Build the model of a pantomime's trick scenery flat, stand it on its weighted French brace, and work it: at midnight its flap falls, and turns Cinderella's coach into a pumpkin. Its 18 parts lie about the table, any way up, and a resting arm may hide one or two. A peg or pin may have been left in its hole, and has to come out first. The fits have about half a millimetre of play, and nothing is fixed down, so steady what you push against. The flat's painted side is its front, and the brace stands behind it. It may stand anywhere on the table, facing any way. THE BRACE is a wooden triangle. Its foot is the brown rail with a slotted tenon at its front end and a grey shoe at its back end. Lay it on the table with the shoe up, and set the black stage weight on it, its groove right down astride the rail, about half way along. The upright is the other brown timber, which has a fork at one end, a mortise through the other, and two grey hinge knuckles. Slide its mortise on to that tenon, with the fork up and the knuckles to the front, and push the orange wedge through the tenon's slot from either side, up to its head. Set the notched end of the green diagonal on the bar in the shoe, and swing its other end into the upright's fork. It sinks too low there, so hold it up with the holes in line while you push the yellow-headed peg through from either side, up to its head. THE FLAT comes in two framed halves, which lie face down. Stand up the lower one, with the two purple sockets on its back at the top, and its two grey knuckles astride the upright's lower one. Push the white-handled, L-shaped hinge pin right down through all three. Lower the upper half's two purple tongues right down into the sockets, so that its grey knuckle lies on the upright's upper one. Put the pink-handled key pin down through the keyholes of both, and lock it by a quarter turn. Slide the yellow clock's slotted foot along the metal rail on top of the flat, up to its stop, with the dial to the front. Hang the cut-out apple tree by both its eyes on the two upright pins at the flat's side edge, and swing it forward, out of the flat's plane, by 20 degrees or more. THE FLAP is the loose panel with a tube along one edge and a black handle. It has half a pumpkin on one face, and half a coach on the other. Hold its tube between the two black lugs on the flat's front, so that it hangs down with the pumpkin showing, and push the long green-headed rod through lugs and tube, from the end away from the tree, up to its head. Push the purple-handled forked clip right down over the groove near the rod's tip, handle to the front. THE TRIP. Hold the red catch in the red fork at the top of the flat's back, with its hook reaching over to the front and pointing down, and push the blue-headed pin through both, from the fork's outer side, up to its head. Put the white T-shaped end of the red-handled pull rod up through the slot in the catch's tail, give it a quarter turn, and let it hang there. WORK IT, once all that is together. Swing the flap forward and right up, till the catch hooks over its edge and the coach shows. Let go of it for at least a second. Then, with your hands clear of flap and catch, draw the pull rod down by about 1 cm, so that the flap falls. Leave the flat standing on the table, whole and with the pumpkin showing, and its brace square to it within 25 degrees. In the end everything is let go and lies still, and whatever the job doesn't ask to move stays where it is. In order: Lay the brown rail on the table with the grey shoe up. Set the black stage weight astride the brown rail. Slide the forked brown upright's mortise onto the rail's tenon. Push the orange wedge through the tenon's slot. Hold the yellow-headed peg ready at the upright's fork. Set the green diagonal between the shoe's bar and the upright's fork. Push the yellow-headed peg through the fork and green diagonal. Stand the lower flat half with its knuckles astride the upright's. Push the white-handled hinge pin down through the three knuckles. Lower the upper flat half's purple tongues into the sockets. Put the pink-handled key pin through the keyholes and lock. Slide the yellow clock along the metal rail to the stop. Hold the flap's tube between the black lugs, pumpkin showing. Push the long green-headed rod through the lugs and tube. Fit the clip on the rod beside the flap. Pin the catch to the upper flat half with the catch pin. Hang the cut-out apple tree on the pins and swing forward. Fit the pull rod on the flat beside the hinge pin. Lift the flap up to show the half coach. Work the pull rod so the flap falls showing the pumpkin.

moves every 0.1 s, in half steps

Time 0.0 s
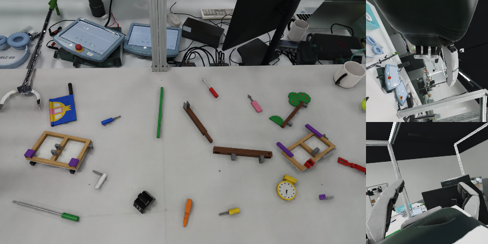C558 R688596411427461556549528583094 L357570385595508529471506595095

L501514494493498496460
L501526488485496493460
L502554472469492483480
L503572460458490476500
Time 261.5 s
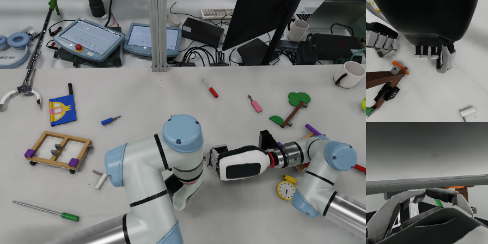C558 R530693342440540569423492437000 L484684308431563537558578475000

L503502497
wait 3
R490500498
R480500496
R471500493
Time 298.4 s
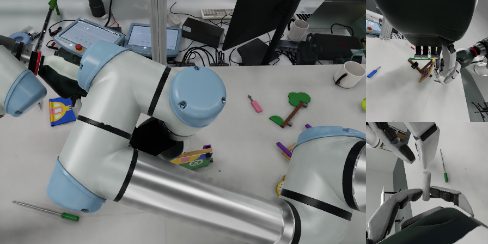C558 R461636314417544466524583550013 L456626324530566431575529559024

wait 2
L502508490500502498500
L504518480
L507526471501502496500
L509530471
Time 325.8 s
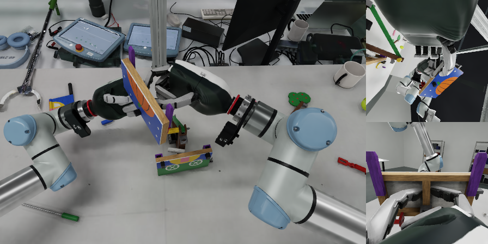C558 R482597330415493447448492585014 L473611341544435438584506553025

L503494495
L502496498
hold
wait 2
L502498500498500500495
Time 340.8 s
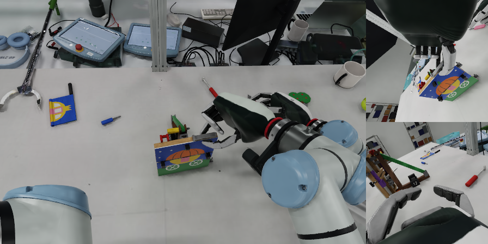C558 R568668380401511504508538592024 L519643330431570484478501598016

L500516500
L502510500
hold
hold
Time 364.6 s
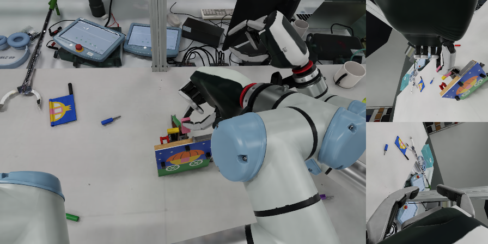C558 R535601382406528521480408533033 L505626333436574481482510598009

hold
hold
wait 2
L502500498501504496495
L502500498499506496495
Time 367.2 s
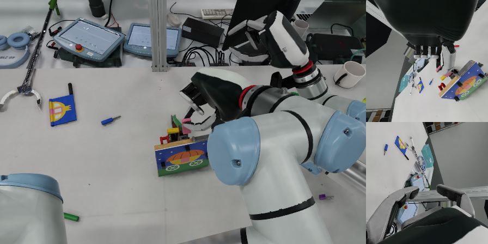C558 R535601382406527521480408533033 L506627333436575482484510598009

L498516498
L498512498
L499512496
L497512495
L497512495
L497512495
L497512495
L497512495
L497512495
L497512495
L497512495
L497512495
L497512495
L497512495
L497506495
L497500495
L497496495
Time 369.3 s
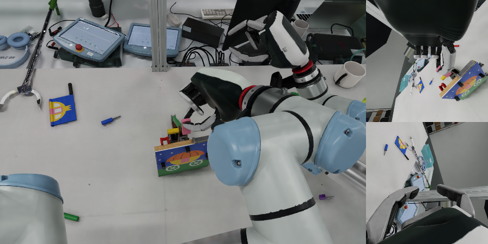C558 R535601382406527521480408533033 L505626333436575482484510598009

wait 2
L500498498
L500498498504500501495
L501498496508502502495
L501498496510502500495
L499502496508502502495
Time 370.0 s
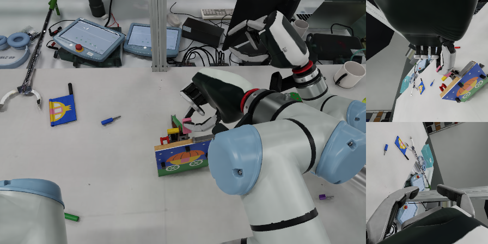C558 R535601382406527521480408533033 L506625333436575486485505599009

L497504495506502501495
L499504496
L497504497
L498504498
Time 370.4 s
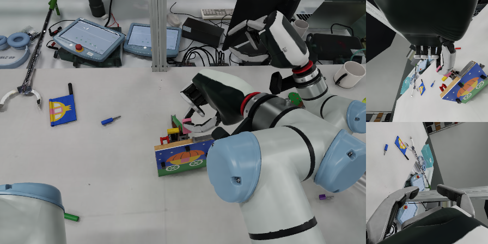C558 R535601382406527521480408533033 L506625332435575488486503599009

L498504498
L498504498
L498504500
L498504500
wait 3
L500502502502498502495
L500502502505498505495
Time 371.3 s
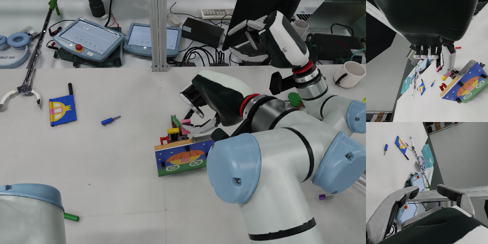C558 R535601382406527521480408533033 L505626332434575488485503599009

hold
L502494500
L502496500
L502496500
L502496500
hold
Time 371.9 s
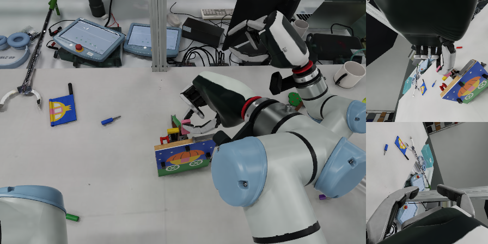C558 R535601382406527521480408533033 L505626332433574489485501599009

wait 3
L500498502498500498495
L500498502495500497495
L502500502493500494495
L500502502495500497495
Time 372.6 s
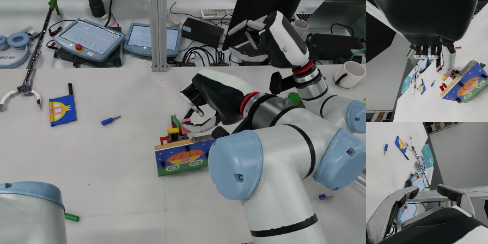C558 R535601382406527521480408533033 L505626333435575487485504599009

hold
hold
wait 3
L498504502
L498504502498500500495
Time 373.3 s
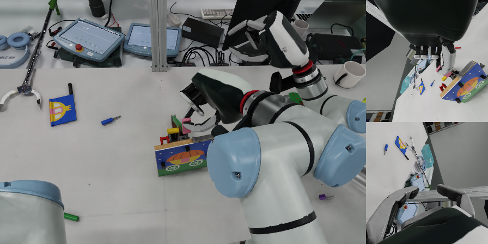C558 R535601382406527521480408533034 L506626333436575487485505599009

L498504502
L498502502
L498502502498502500495
L498502502
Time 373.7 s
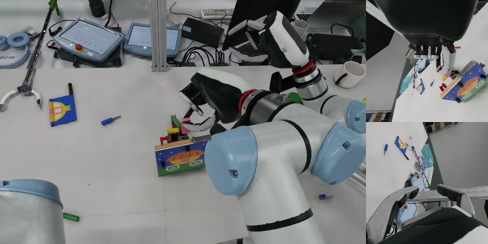C558 R535601382406527521480408533034 L505626333436575486486506599009

L498504502
L498504502
L498506502
L500504500
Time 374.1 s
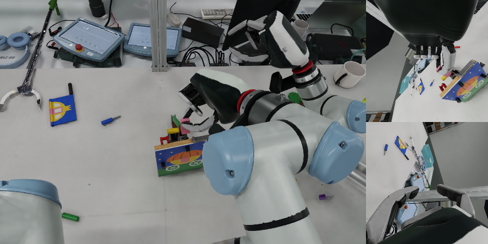C558 R535601382406527521480408533034 L505627333436575486486506599009

L502504498
L502504500
L502504500
L502504502
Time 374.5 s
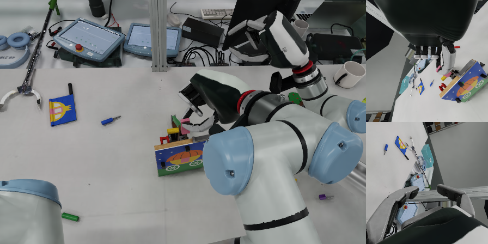C558 R535601382406527521480408533034 L505627333436575486486506599009

L500504502
L500506500
L500506498
L501510496
L501514496
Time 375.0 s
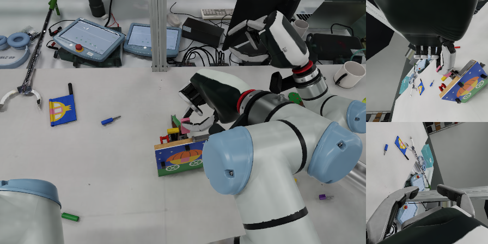C558 R535601382406527521480408533034 L505627334436576487486506599009

L501514496
L501514494
L499512494
L499512494
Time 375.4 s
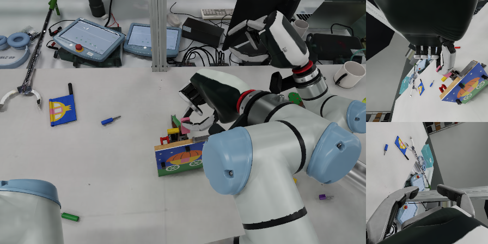C558 R535601382406527521480408533034 L505627334436576487486505599009

L499512494
L500512492
L500512492
L500512492
L502512492
L502512492
L502512492
L502510492
L502510492
L502510492
L502504492
L502498492
L502494492
L501490494
L503492497
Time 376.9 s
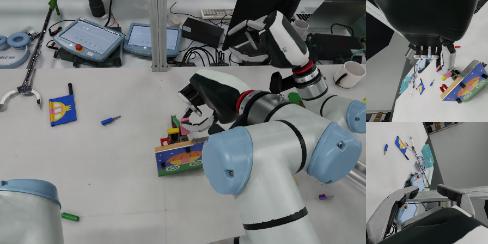C558 R535601382406527521480408533034 L505627333436575486486506599009

L504494499
L504496499
L504496499
L502496498
L502496498
hold
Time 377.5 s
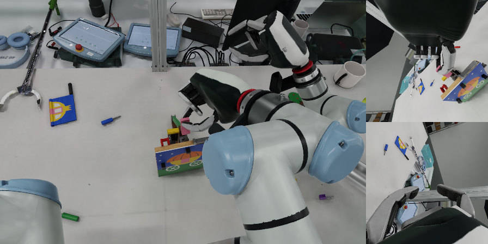C558 R535601382406527521480408533034 L505626333436575486486506599009

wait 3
L502500498502500502495
L502500498505500503495
L500500498509500504495
L498502498509500504495
L498504498509500504495
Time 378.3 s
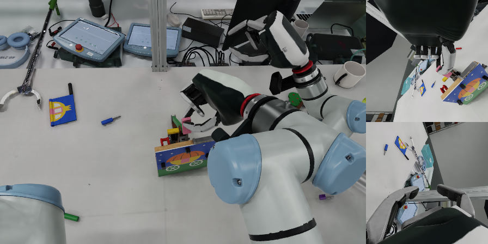C558 R535601382406527521480408533034 L506626333434575490486501599009

L497504497507500506495
L497504495509500506495
L497506495509500506495
L499504496509500504495
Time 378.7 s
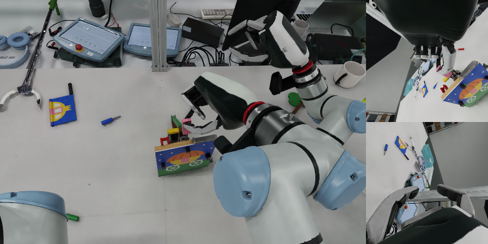C558 R535601382406527521480408533034 L506626332432573494486495599009

L498504498509500504495
L497504497509500506495
L498506498509500506495
L498504498507500506495
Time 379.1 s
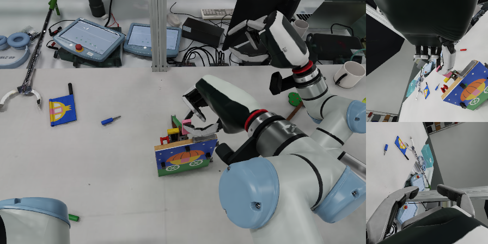C558 R535601382406527521480408533034 L506626332430572498486489598009

L500502498507500504495
L500500498507500504495
L500502498507500504495
L500500498507500504495
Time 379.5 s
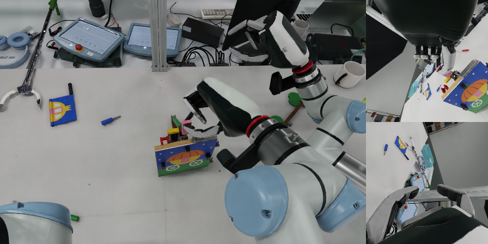C558 R535601382406527521480408533034 L506626331429570501487485598009

L500500498507500504495
L500500498507500504495
L500502498505500503495
hold
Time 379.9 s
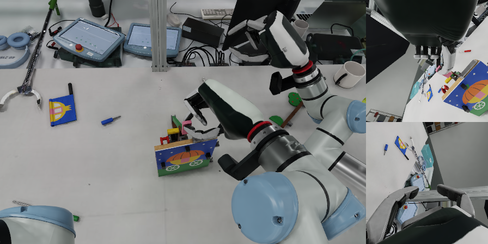C558 R535601382406527521480408533034 L506626331428569504487480597009

hold
hold
hold
L498498502502500500495
L495494503
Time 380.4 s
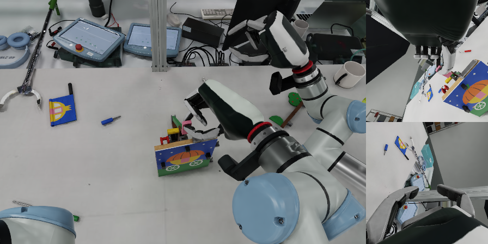C558 R535601382406527521480408533034 L506626331427569504487480597009

L497494503
hold
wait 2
L497502505
L496504507500498500495
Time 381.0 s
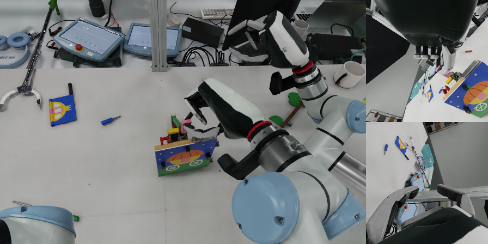C558 R535601382406527521480408533034 L506625331427569505487480597009

L496506507
L496508507496498501495
L499502504
hold
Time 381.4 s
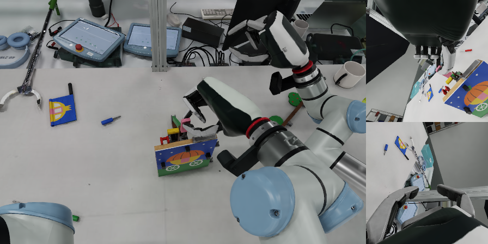C558 R535601382406527521480408533034 L505626333427568503486481597009

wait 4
L502500498
hold
L502502498
L500504498500498500495
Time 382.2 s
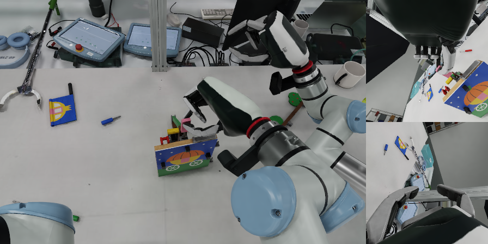C558 R535601382406527521480408533034 L505626333427569503486481597009

L501504496
L503502497
hold
L500502498
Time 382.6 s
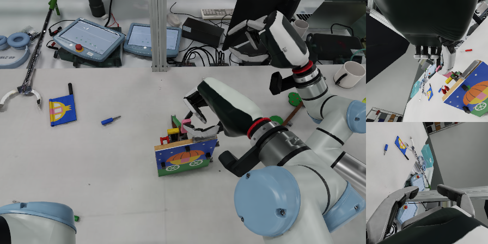C558 R535601382406527521480408533034 L506626332427569502485481597009

L498506498
L500506498
L500508498
L502506500
L502506502
L499504504
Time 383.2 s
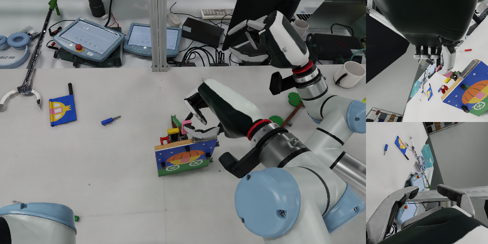C558 R535601382406527521480408533034 L506627332427569502485481597009

L497504503
L498504502
L498506502
L498508500
L498512500
L498512500
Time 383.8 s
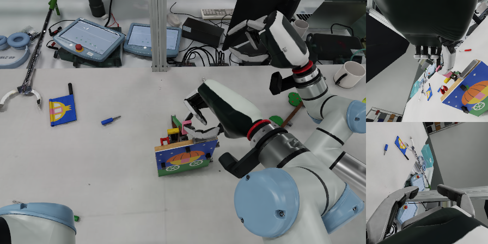C558 R535601382406527521480408533034 L506628332428569502485481597009

L498510500
L498506502
L498506502
hold
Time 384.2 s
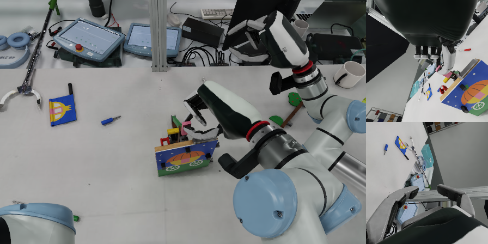C558 R535601382406527521480408533034 L506629332427569502485481597009

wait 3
L500508500
L500516500
L500524498502500500495
L500526498
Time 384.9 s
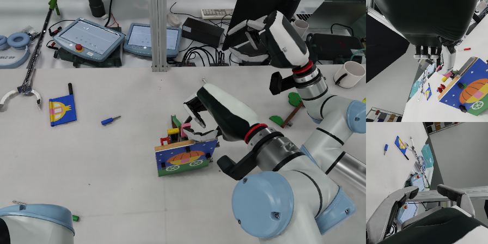C558 R535601382406527521480408533034 L506632332427569503485480597009

L500526498
L500526498
L500524498502500498495
L500522498
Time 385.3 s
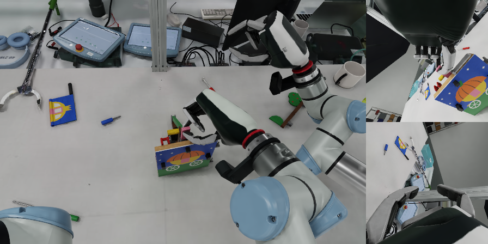C558 R535601382406527521480408533034 L506636332427569503485480597009

L500512498
L500504498
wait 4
L500504498500502500495
L500506498
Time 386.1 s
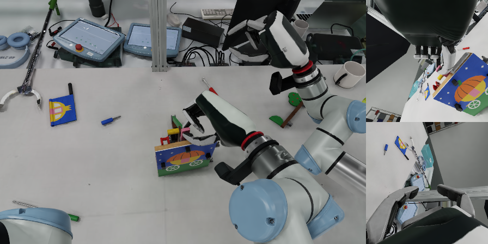C558 R535601382406527521480408533034 L506637332427569504486479597009

L500506498500508500495
L501506496498510500495
L501506496498516500495
L501506496498516500495
